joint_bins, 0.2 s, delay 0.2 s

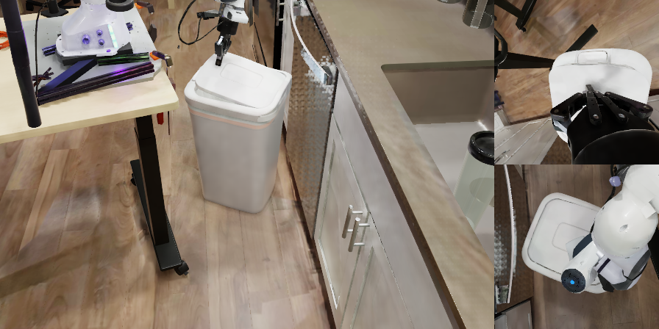R joints 20 59 1 -113 -9 150 69, 397 150 -268, -34 -19 -92, 57 74 -36, 0. Camera -95 -1471 701, 26 70 -66, 94 -35 1

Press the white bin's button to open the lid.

129 128 128 126 128 130 129 0
